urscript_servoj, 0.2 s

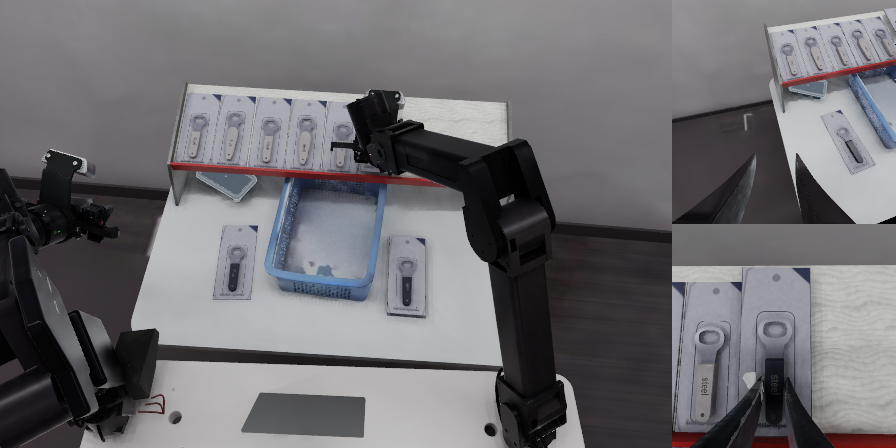R joints 31 123 88 -15 21 23, 506 -85 131, 69 -1 -72, -3 -100 -1, 20. L joints 34 60 35 -22 38 35, 291 366 204, 75 -23 -62, -29 -96 0, 35. Camera -215 -36 943, 55 2 -83, 5 -100 1
servoj([0.5373, 2.1436, 1.5426, -0.2532, 0.3752, 0.4091]) # right
rq_move(198) # right
servoj([0.5934, 1.0540, 0.6170, -0.3926, 0.6607, 0.6111]) # left
rq_move(153) # left

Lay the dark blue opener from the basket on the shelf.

servoj([0.5387, 2.1636, 1.5339, -0.2406, 0.3788, 0.4094]) # right
rq_move(255) # right
rq_move(150) # left
